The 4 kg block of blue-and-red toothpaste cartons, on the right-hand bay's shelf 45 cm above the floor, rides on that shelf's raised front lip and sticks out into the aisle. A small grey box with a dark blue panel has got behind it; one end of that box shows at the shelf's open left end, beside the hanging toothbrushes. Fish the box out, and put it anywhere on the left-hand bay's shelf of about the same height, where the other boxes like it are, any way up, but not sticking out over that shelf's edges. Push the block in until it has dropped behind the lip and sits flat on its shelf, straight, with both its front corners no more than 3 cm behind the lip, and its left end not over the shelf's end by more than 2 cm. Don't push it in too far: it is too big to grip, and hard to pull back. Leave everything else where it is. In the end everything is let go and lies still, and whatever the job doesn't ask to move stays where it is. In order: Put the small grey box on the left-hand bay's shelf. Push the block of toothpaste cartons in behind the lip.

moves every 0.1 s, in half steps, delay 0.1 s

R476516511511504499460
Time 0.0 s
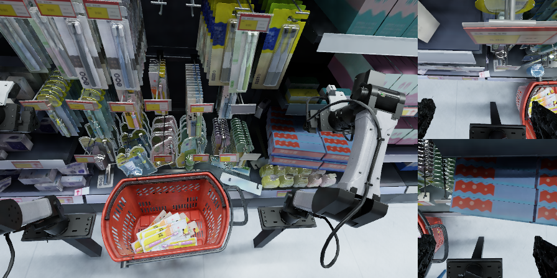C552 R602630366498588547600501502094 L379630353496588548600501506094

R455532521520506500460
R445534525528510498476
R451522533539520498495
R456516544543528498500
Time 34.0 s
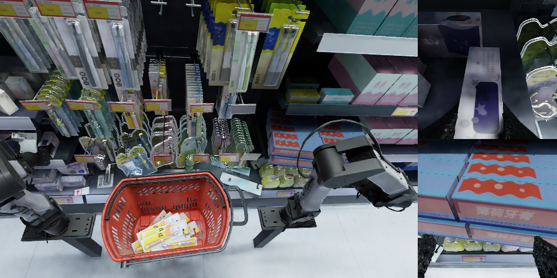C552 R642670357495546589600501504094 L359691377494550587600501506032

L488496508502494504490
L490498502501494502540
L490498502501494502540
L490498502501494502540
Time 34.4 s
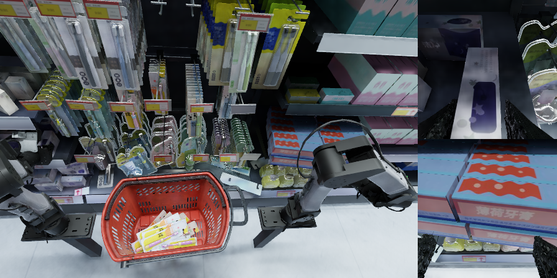C552 R642670357495546589600501504094 L359691378494549587600502506058

L492498502501494502516
L492498502501494502508
L492500502
L492500502
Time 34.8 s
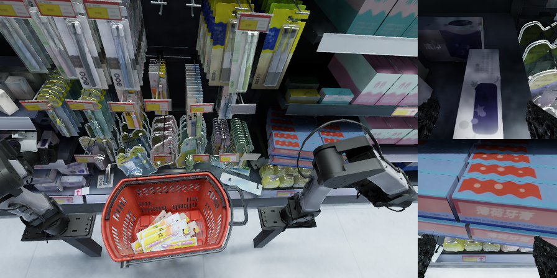C552 R642670357495546589600501504094 L359691378493548587600503506085

L494500501
L494502501
L494502501
L493502499
L493502499
L493502499
L494502501
L493502499
L493502499
L493502499
L493502499
L493502499
L496502500
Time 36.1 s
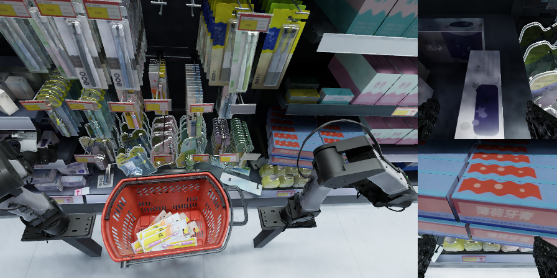C552 R642670357495546589600501505094 L358691378492548587600503507085

L496502500
hold
hold
hold
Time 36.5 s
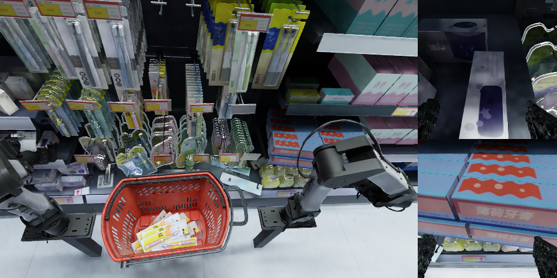C552 R642670357495546589600501505094 L357691378491548587600503509085

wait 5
R482510515509496500500 L505496478
R465518529516494501500 L506490455
R457522541522494499500 L506480436
R467512548524494491500 L509476428
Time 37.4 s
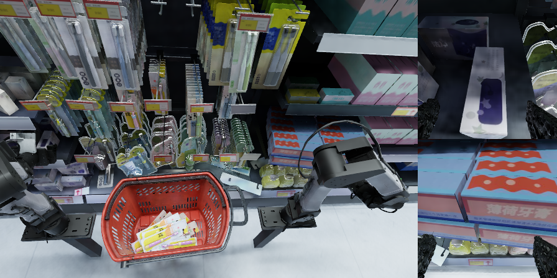C552 R637674358492542590600507506094 L357689375488547588599504511085

R496494548522498486500 L522478422496510495500
R521484545519500485500 L534484416491512491500
R531480534514502487500 L540496438490514487500
R532480532512502488500 L541486441492516486500
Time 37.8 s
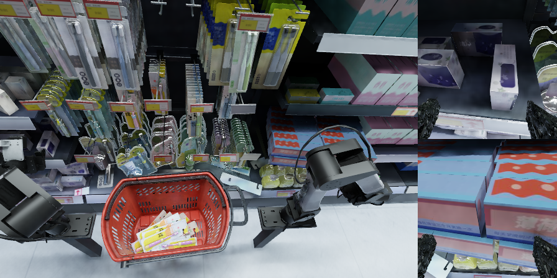C552 R632677364489535593599508509094 L354683363483545588598508516085

R532482536511500486500 L538468439495516489500
R532482536510498482500 L529458443498514492500
R533482544511496480500 L533466467502516495500
R532482551512496479500 L543486489502518490500
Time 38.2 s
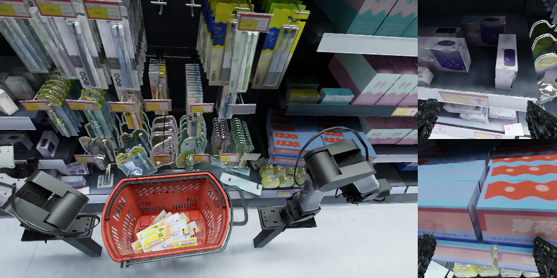C552 R633677367490532594599511506094 L354679354483548586598507516085

R532482556513494481500 L539492498502516490500
R530482561513494481500 L528490498504512494500
R528480562514494483500 L522486499505510496500
R525478565517492484500 L518484501505508498500
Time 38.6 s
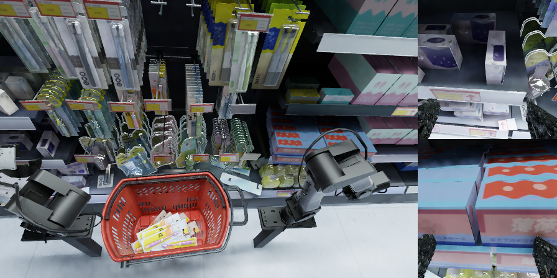C552 R637678372492529595599509506094 L357680353488549586599505511085

R524476566518492485500 L516484501505506496500
R522474567518492485500 L515484500505506496500
R517474565515494484500 L515486500505506496500
R516474563515496484500 L515486500505506496500
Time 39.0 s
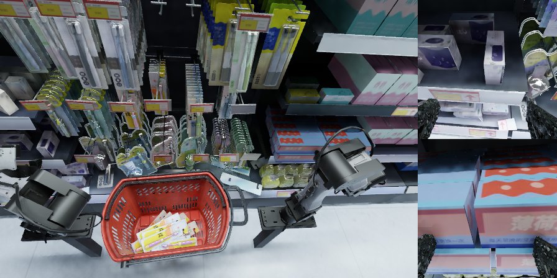C552 R639679378491524597599509507094 L358680353488549586599505511085

R515474561513500485500 L515486500505506496500
R515476561512502483500 L515486500505506496500
R513474551510502484500 L515486500505506496500
R514474551509504485500 L516486501505506496500
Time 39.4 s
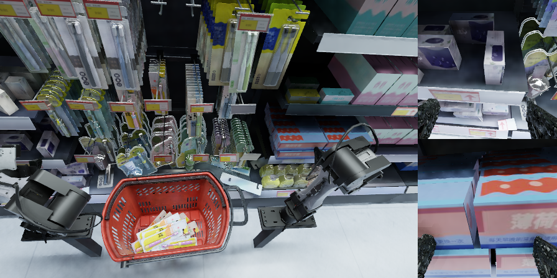C552 R640680382490521597599509508094 L358680353488549586599505511085

R513474549509506485500 L516486501505506496500
R516476550509506485500 L513486500503506497500
R516476550509508485500 L511486499503504497500
R518476549509508485500 L511486499
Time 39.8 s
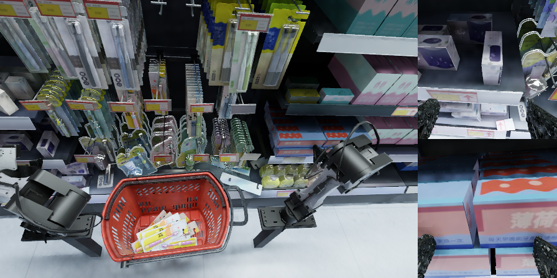C552 R640680385491519598599509508094 L358680353490549587599503510085

R516476550509508485500 L509484500
R517474547509508485500 L509484500
R521462541511508482500 L509484500
R519462537511506482500 L507484501
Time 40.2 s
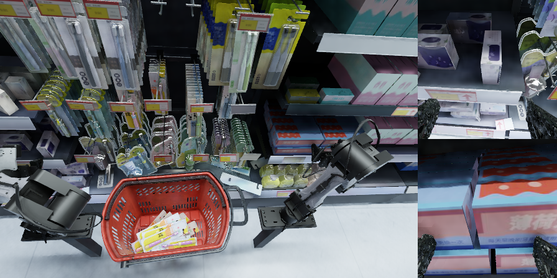C552 R640682388491520598599510507094 L359680353490549587599503510085

R518462536510506482500 L507484501
R518462534510506482500 L506486499
R519462533510506482500 L506488499
R518462534509506481500 L504488500
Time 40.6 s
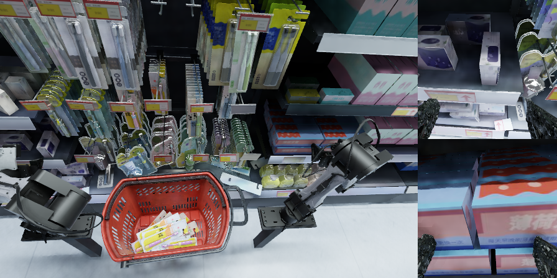C552 R640682388491519598599510507094 L359680353491549587600502510085

R518462534509506481500 L504488500
R518462534509506481500 L503488501
R519462533510506482500 L503488501
R519462533510506482500 L503488501
R518462534509506481500 L503488501
R518462534509506481500 L503488501
R518462534509506481500 L504492500
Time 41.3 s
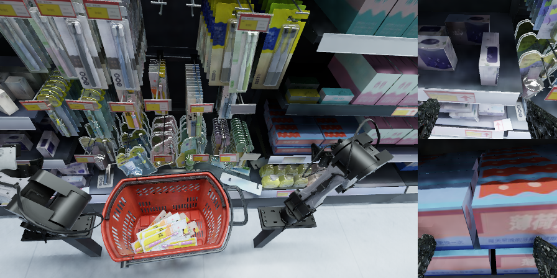C552 R640682388491519598599510507094 L359679353491548587600502509085

R519462533509506481500 L504496498
R518462534509506481500
R518462534509506481500
R500500500500500500500 L500500500
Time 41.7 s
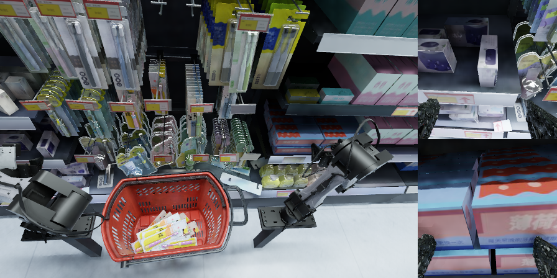C552 R640682388491519598599510507094 L360678353492548587600502508085

hold
hold
R502498504
R502498504
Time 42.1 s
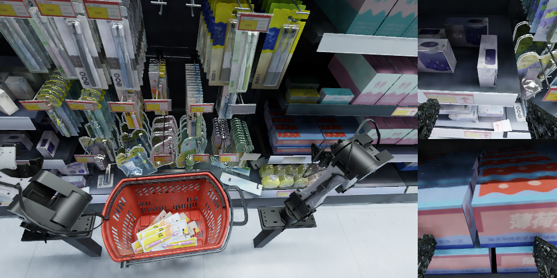C552 R640682388491519598599511507094 L360678353492548587600502508085

R502498504
R507488481491502489500
R512476459483504481500
R508456446473502479500
R504440441466502478500
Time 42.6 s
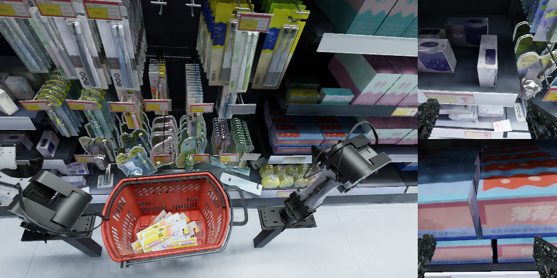C552 R640681384492525597599509506094 L360678353492548587600502508085

R488432444459498483500
R473438440450498492500
R462442436444500497500
R458440431442500498500
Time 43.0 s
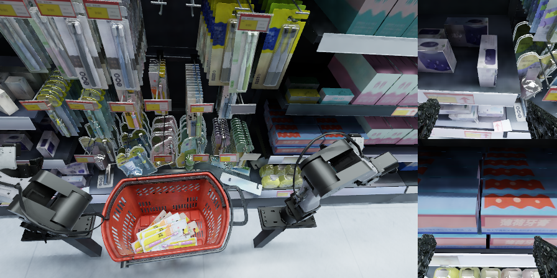C552 R640668377495540592600501506094 L360678353492548587600502508085

R464462446455500498500
R474484461471500498500
R485502476481500498500
R498496486490502493500
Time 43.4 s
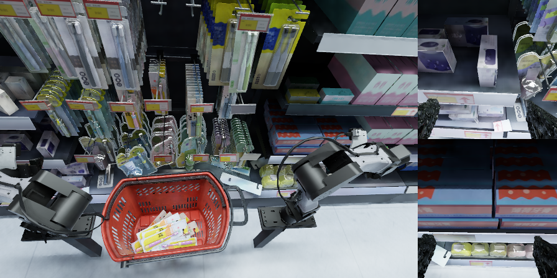C552 R635662371492556582600505507094 L360678353492548587600502508085

R510488493494502487500
R514484496498502486500
R516482497499502483500
R516482497499502483500
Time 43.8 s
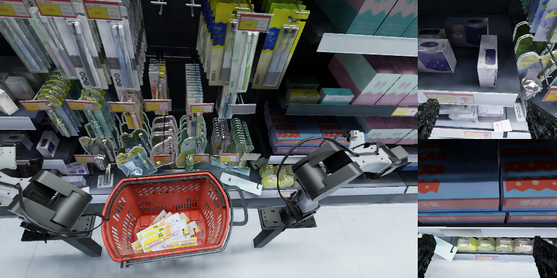C552 R634664370490558581599508507094 L360678353492548587600502508085

R517482499500502485500
R517482499500502485500
R517482499500502485500
R517482499500502485500
R517482499500502485500
R517480499500502485500
R515482500500502487500
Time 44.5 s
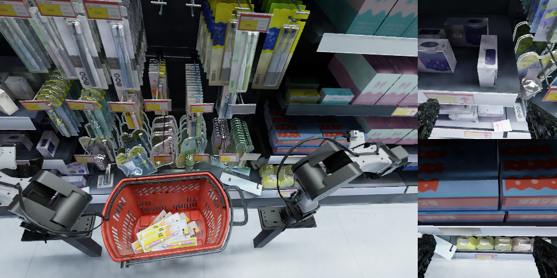C552 R634664370491559580600506506094 L360678353492548587600502508085

R511486499501502488500
R507492501501500493500
R505492502502500495500
R505494502
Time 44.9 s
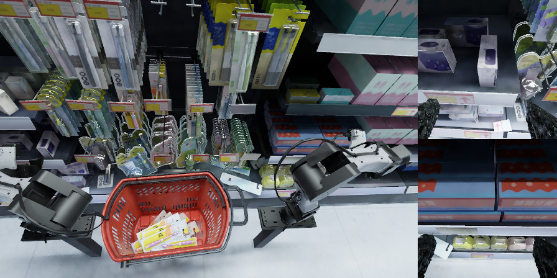C552 R635662369493559580600503506094 L360678353492548587600502508085

R505494502
R505494502
R505494502
R505494502
R505494502
R505494502
R505494502
R505494502
R505494502
R503496501
hold
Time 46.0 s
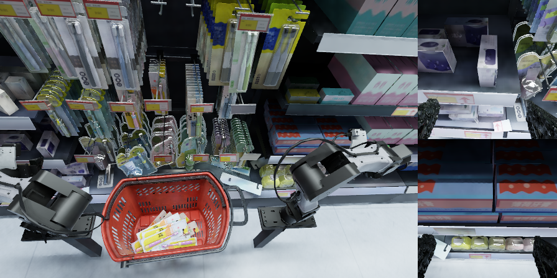C552 R636662369494559580600502506094 L360678353492548587600502508085

done
